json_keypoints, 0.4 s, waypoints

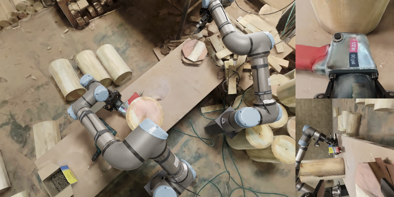R 641 -571 124, -5 98 -21, 1 -21 -98, 87. L 579 198 61, -51 -17 -84, -32 95 0, 64. Camera 247 224 1224, 20 -17 -96, -65 -76 0
{"right": {"points": [647.5, -688.6, 149.4, 640.9, -560.2, 176.9, 642.1, -582.5, 72.1]}, "left": {"points": [640.3, 218.5, 162.4, 565.7, 237.3, 61.4, 592.6, 158.1, 61.4]}}

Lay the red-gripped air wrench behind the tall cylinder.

{"right": {"points": [647.4, -688.6, 149.8, 641.0, -560.2, 177.3, 642.1, -582.6, 72.1]}, "left": {"points": [640.3, 218.4, 145.9, 570.5, 221.3, 45.2, 586.4, 174.2, 45.1]}}
